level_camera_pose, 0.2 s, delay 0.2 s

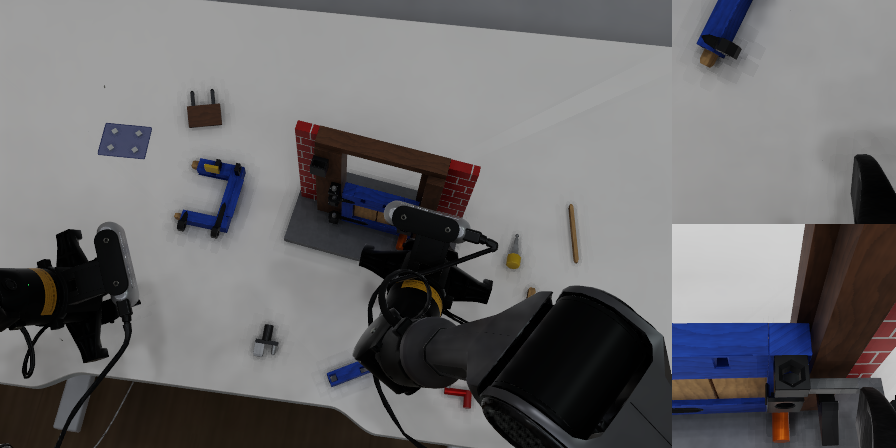R 117 797 319, 28 61 74, 95 -4 -32, 8. L -248 821 264, 40 87 30, 27 20 -94, 19. Camera 886, 0 92 40, 100 0 0
R529699330528561574595496468008 L438705316540587530527520406019

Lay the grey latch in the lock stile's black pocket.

R529700329527562574595496469000
